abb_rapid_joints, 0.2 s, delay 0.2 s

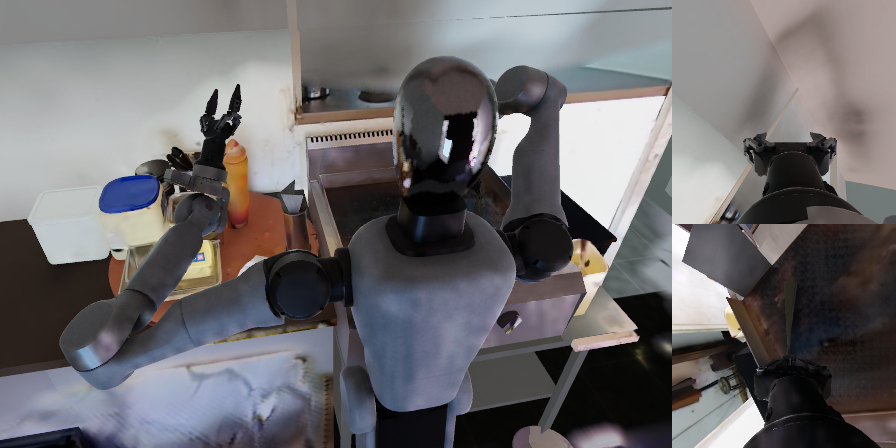R joints -124 -73 51 65 31 41 -79, 526 -391 42, -23 -41 -88, 46 75 -47, 3. L joints 95 -14 -55 -119 -124 -32 34, 471 307 453, 57 -31 76, -78 -50 38, 101. Camera -604 275 881, 78 -15 -61, -19 -98 0
T_ROB_R: MoveAbsJ [-124.4,-73.3,51.0,65.4,31.0,41.3,-79.4], vmax, fine, tool0;
T_ROB_R: g_MoveTo 2.7;
T_ROB_L: MoveAbsJ [95.3,-14.0,-54.7,-118.7,-124.3,-32.4,34.5], vmax, fine, tool0;
T_ROB_L: g_MoveTo 101.3;

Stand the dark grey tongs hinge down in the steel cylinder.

T_ROB_R: MoveAbsJ [-109.9,-70.1,53.3,82.7,23.7,35.7,-71.4], vmax, fine, tool0;
T_ROB_R: g_MoveTo 0.0;
T_ROB_L: g_MoveTo 101.8;
